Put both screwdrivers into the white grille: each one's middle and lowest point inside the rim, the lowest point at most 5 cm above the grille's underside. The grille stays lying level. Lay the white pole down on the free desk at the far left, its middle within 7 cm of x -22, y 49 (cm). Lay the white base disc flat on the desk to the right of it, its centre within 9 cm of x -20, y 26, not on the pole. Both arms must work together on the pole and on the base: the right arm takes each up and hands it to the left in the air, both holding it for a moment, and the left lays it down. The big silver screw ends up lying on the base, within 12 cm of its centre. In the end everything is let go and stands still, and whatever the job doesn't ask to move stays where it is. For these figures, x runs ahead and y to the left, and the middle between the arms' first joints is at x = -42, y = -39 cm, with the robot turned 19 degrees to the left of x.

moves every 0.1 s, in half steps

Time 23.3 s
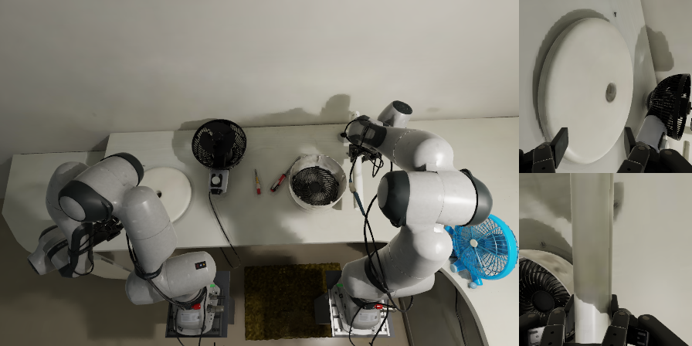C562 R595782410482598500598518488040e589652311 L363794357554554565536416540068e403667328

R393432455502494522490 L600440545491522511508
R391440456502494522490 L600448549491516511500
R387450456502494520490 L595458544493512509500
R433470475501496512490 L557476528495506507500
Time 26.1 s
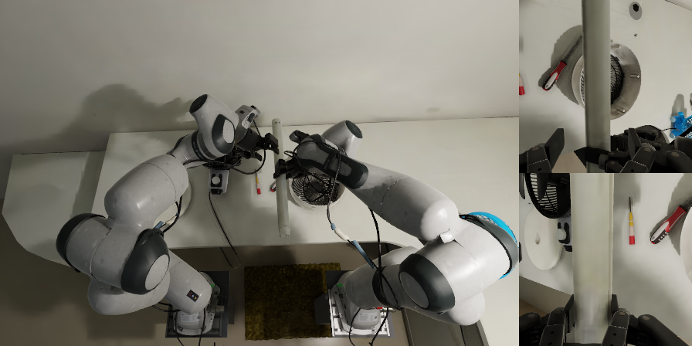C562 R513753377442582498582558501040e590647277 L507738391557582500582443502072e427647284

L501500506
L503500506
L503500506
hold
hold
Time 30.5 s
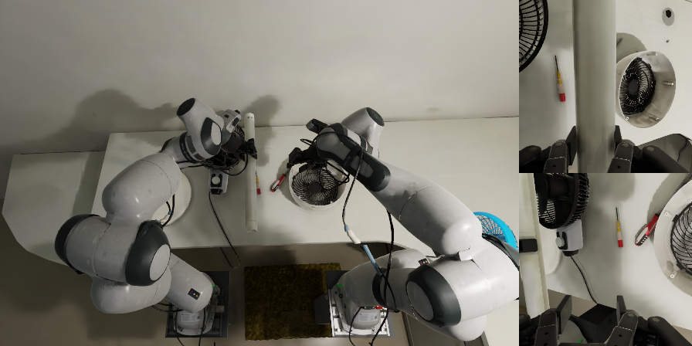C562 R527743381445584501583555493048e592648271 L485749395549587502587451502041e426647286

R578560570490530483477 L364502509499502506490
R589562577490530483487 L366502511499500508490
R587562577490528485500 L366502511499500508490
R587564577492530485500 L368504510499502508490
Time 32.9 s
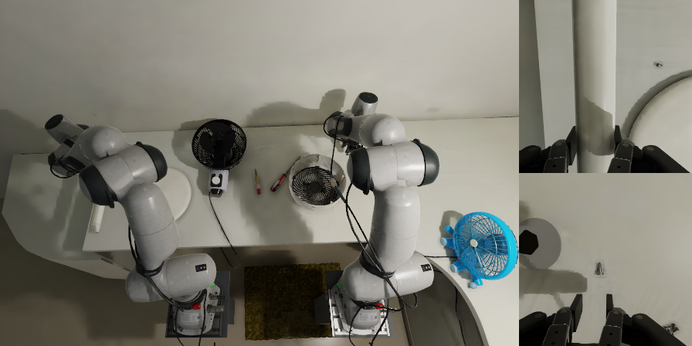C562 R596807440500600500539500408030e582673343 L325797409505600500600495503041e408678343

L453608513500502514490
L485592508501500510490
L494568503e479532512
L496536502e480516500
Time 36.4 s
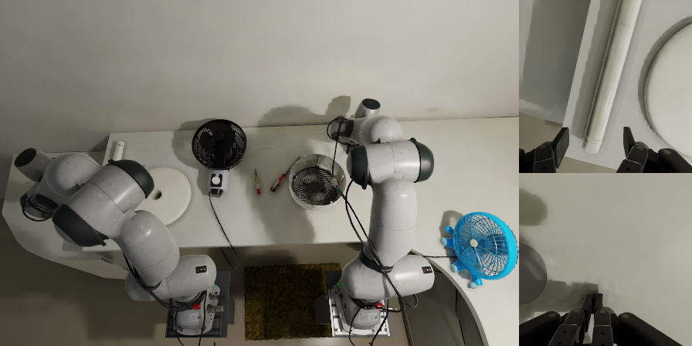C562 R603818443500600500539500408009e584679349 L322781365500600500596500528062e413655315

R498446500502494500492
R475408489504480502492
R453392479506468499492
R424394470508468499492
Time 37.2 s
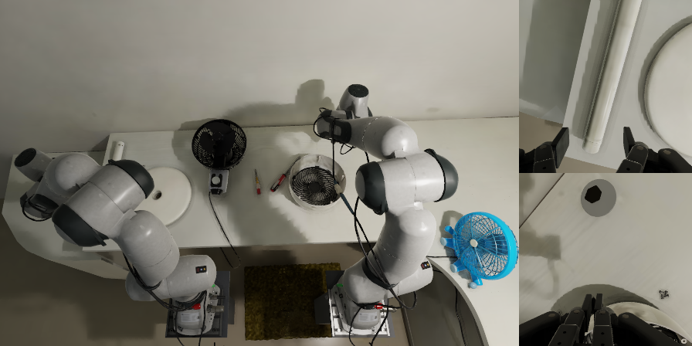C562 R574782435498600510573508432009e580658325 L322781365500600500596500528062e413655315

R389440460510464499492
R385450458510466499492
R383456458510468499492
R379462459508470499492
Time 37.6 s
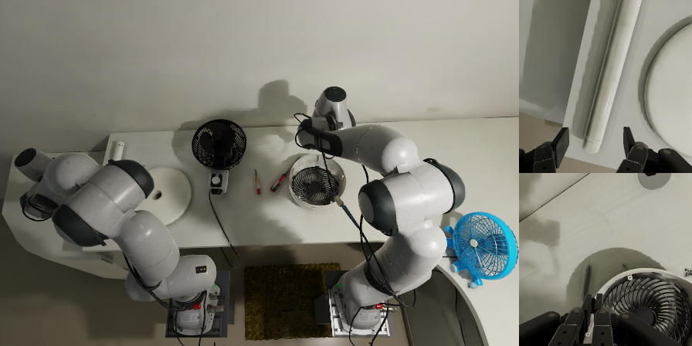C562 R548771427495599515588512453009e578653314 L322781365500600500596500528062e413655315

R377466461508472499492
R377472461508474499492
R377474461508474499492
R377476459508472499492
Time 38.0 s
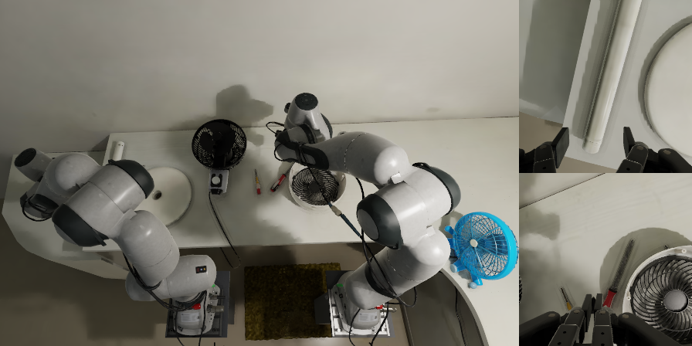C562 R521765418491598519595514473009e575651309 L322781365500600500596500528062e413655315

R377476461508470499492
R375476463508470499492
R375478463508470499492
R374480465508468499492
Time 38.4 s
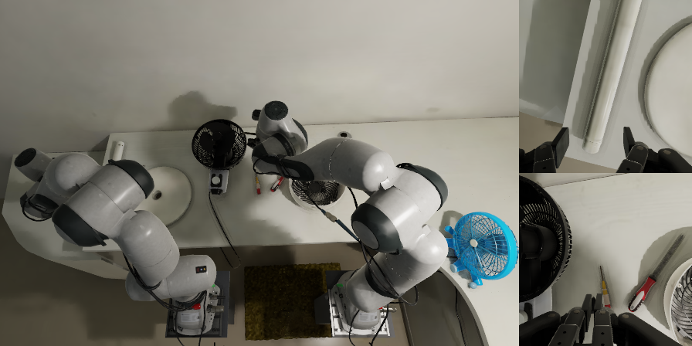C562 R494760409487597521599514497009e570652308 L322781365500600500596500528062e413655315

R373480464508468499492
R376478465508470499492
R375478463508470499492
R374480465508472499492
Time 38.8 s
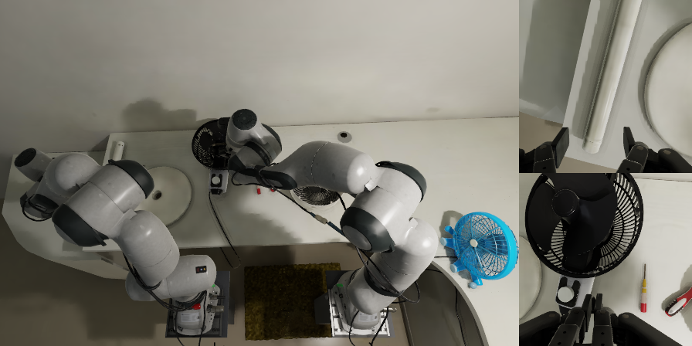C562 R467756401481595523597514521009e563655310 L322781365500600500596500528062e413655315

R372486466508474499492
R370494466508472499492
R371500464508470499492
R374512465508468499492
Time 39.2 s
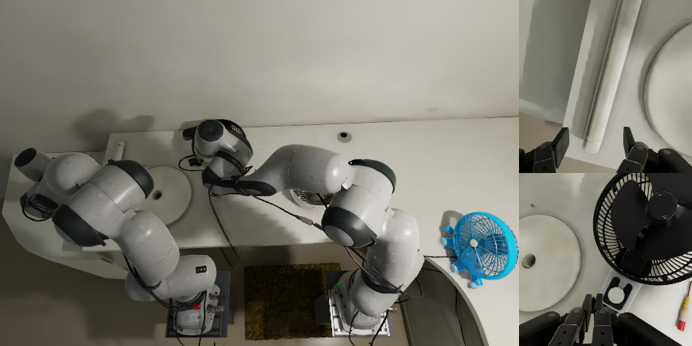C562 R439756392476594524590512543009e552662315 L322781365500600500596500528062e413655315

R372520466510466499492
R376540469510462501492
R380552469510462501492
R391572476510466501492
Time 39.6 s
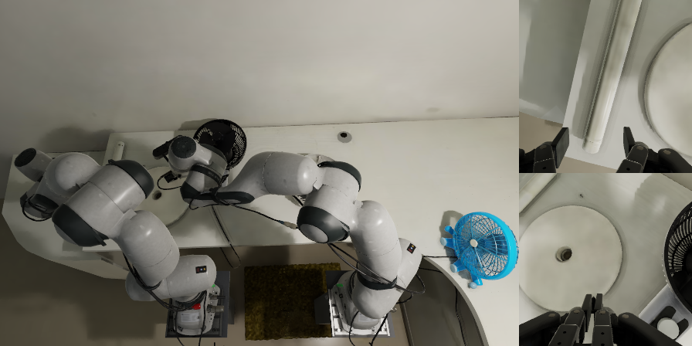C562 R414766384470593522574508566009e538675321 L322781365500600500596500528062e413655315

R397582475510468501492
R409596480508468501492
R420602485508468501492
R443608492508466501492
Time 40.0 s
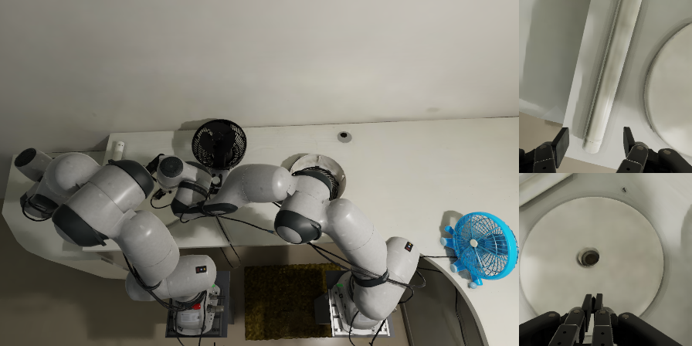C562 R397788379465592520556503583009e526693325 L322781365500600500596500528062e413655315

R459612492510464501492
R484590500506478501492
R492566503502492502492
R498532504
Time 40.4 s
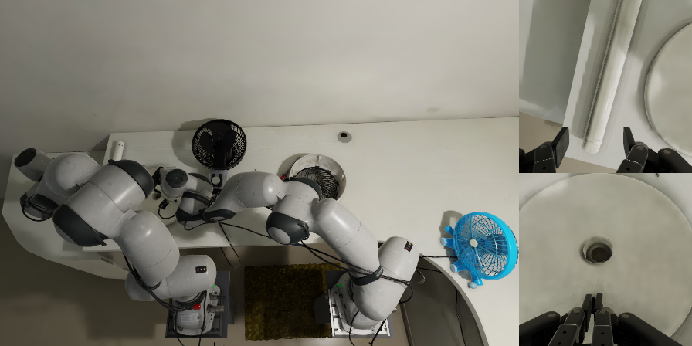C562 R393807378463591518544500590009e522706327 L322781365500600500596500528062e413655315

R496520504
R496508502502500502522
R496500502502500502522
R498496502500500502521
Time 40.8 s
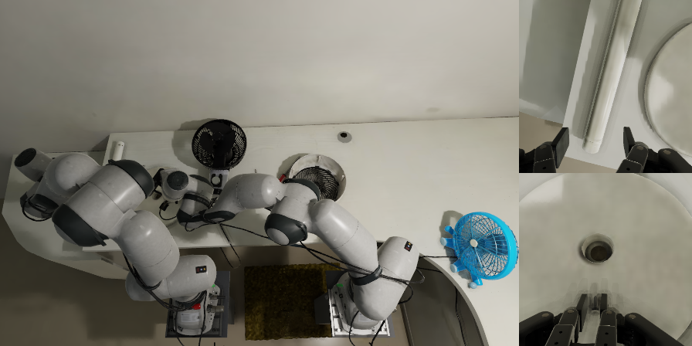C562 R393809378462591518544500590024e521708327 L322781365500600500596500528062e413655315

R500496502500500500511
R508478497
R515460492
R529434487
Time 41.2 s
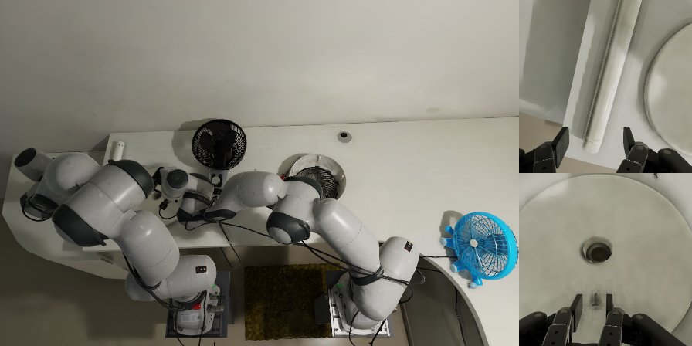C562 R395803378462591519544500590030e523703327 L322781365500600500596500528062e413655315

R536424484
R536428482
R532440482
R517472490
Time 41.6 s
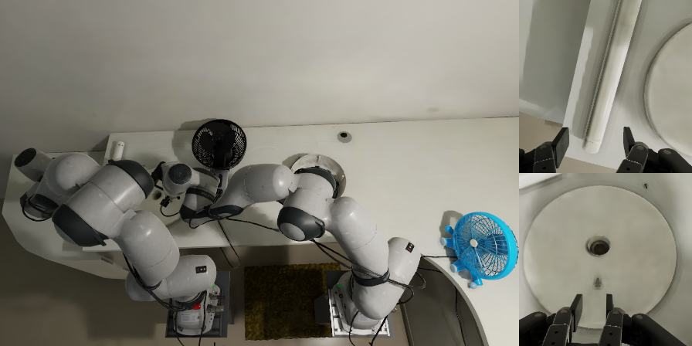C562 R401789375463591519544500590030e529689326 L322781365500600500596500528062e413655315

R506494495
R498506498
hold
hold
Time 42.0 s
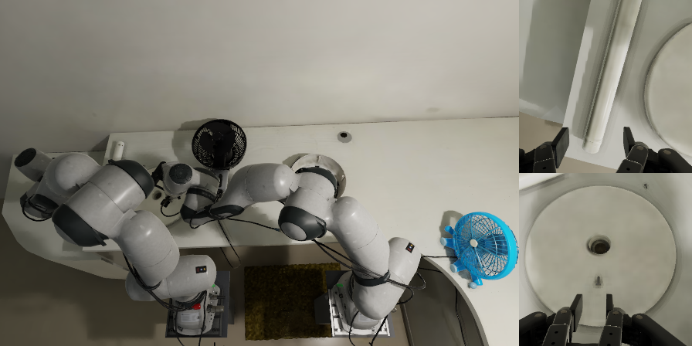C562 R401789375462591518544500590030e529688325 L322781365500600500596500528062e413655314

hold
hold
hold
R510480501498506500500 L513480505504500500479
R520460502496514498500 L523460508506502499479
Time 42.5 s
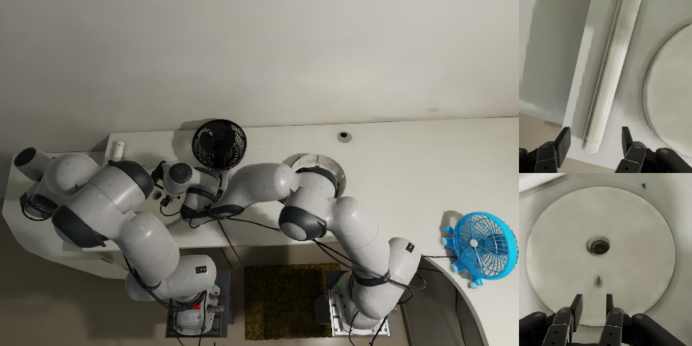C562 R402787375463591519547501588030e531686325 L323779366500600501596500528054e413654312

R568450501493518495500 L567452521508504501482
R607458500491520493500 L600464529508504501492
R633470504493518495500 L625480543508502503500
R633472502496514498500 L621482539506502503500
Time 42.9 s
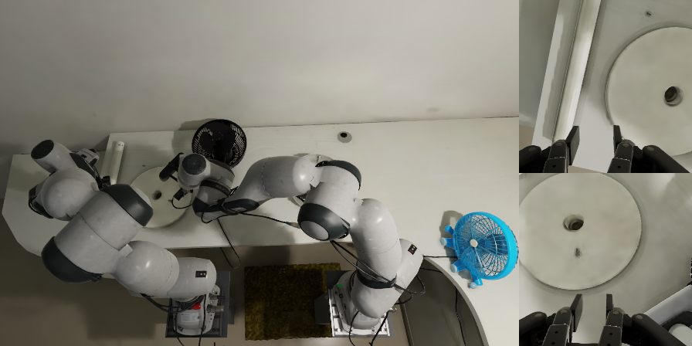C562 R420779376469593519558503582030e541673322 L340772372500600506597499526041e417649295

R630476496496512498500 L621482539504502504500
R633476500496512498500 L623484543506502501500
R631478502496514496500 L621488543506502501500
R629478500494516497500 L621488539506502501500
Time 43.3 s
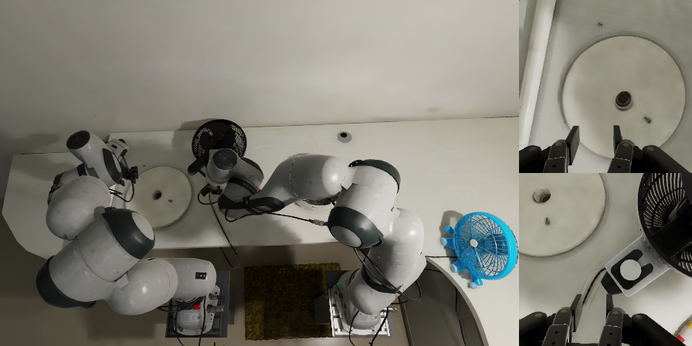C562 R450774377474595518567504574030e558658312 L369768382499599510597499524041e420648281

R631480498494516497500 L623486537506502501500
R631478500494516497500 L625486537508502501500
R633478500494518497500 L624486531508502503500
R629478500494518497500 L626486529508502503500
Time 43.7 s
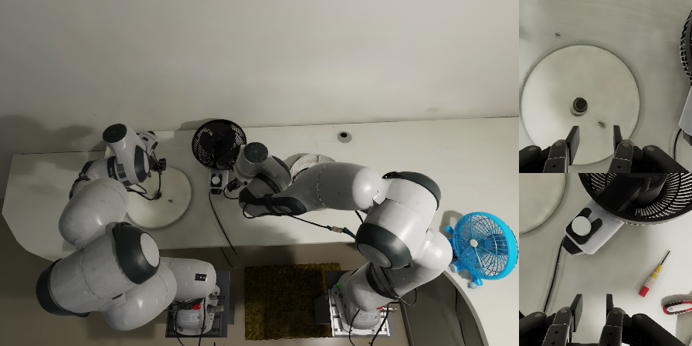C562 R478770378479596517577506564030e570650300 L395765389498599515598499522041e423648275

R631478502494516497500 L627486522508502501500
R631478502494516497500 L627486518508502501500
R631478502494518497500 L630486512508502501500
R631478500493518495500 L631486506510502501500
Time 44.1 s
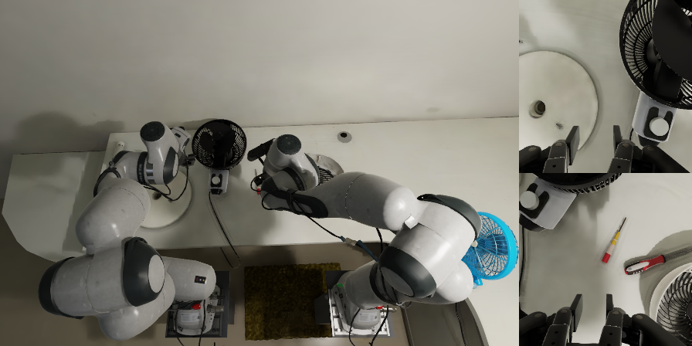C562 R505765378484598515585506553030e580647285 L422762393496598521598499520041e425648271

R629480500494518497500 L631492498510502501500
R629478502494518497500 L630496492508502501500
R629480502494516497500 L630508490508502501500
R629478502493516495500 L628516492508504501500
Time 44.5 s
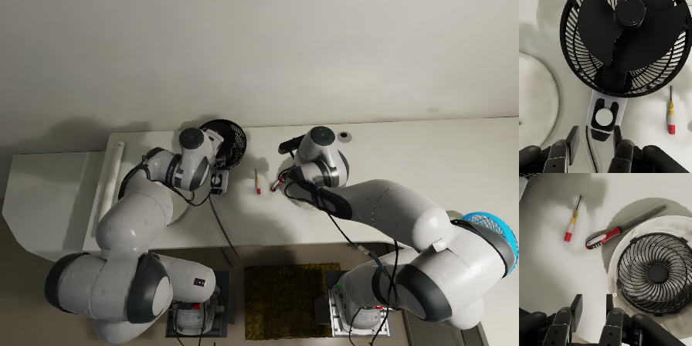C562 R532761379488599511591506540030e587647273 L450761392496596527598499517041e429648270

R631478502493518495500 L622538493508504501500
R631478502493518495500 L620550495508502501500
R629480502495516494500 L612568496508502501500
R631480504495516494500 L604576497508502501500
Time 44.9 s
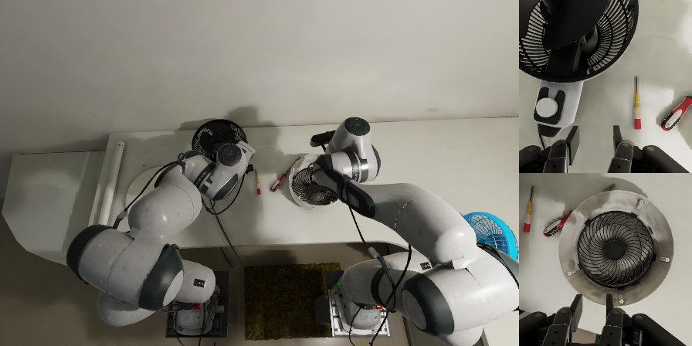C562 R560757380493599508596505527030e590649265 L475773389496595532599499515041e436647281

R631480502494518497500 L591590500508502501500
R631478502494518497500 L585596503508502501500
R629478504493516495500 L563592503508502501500
R573488502496508496500 L535560506508502499500
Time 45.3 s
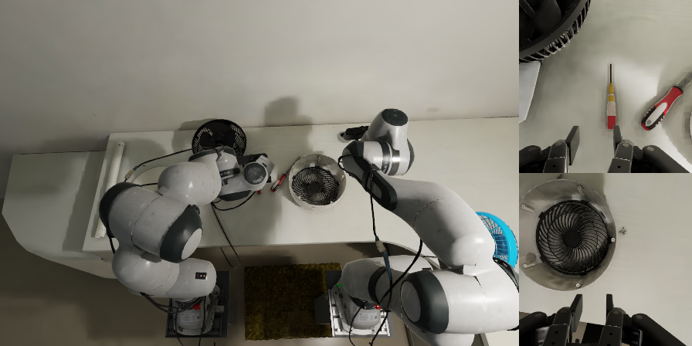C562 R586753381496600505599503515030e590650263 L489791389495593537599500513041e442649302

R575488502496510496500 L527562505508502499500
R544494501498508498500 L520546500
R581486501496510496500 L516550500504500502500
R589484502494512497500 L505542506
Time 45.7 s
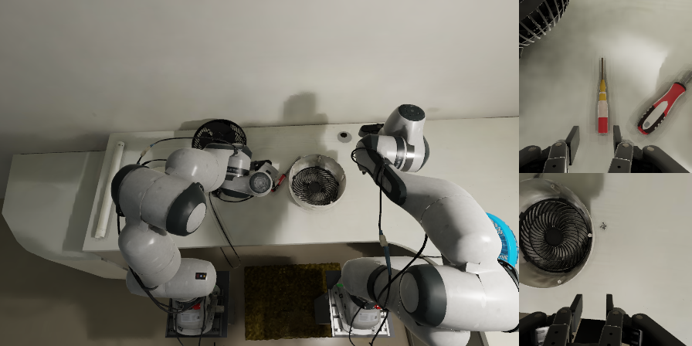C562 R599751381498600502600501508030e590649264 L492801389495592540599500513041e442653315

R595486504494512497500 L504530500
R571490504496508498500 L504512500
R525496503 L500494502
R510498501 L500496496
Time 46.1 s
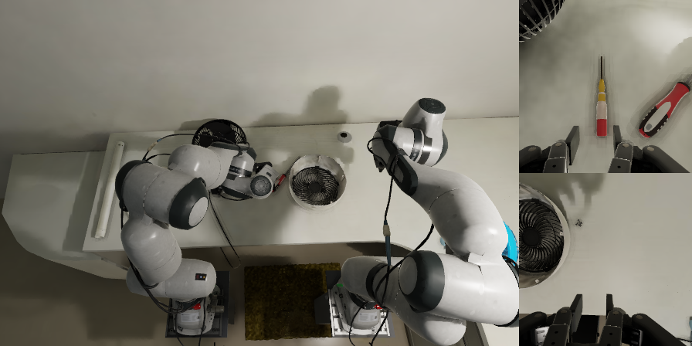C562 R611749381500600500600500502030e590648267 L493804390495591541599500513041e443655318

R500500500 L501502494
hold
hold
hold
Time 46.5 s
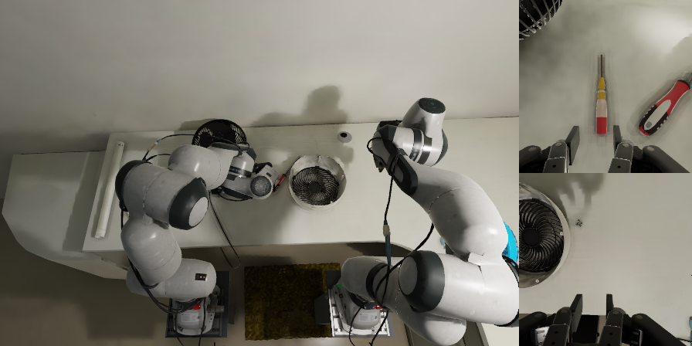C562 R611749381500600500600500502030e590648267 L493804389495591540599500513041e443655319

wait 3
L502516516
L503532532500496500500
L503550542
L502556536
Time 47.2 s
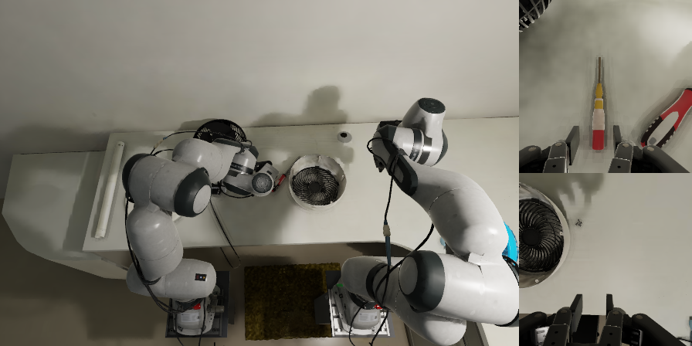C562 R611749381500600500600500502030e590648268 L493811394494592539599500514041e443660327

L501542524
L500528518
L499510512502500500460
L499502506502500500460
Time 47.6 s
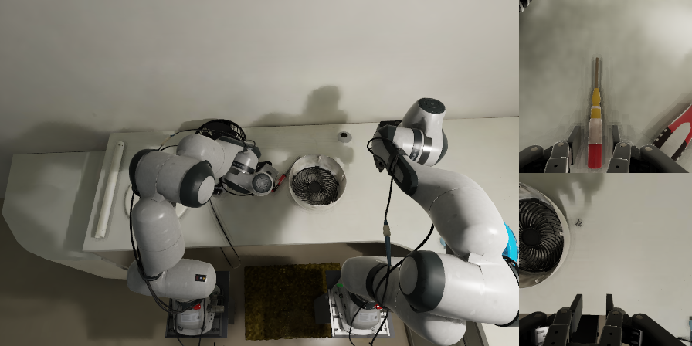C562 R611749381500600500600500502030e590648268 L493817397494592540599500514032e444664333

L498500502502500500463
L500500502502500500473
L500502502500500500483
L498502502500500500485
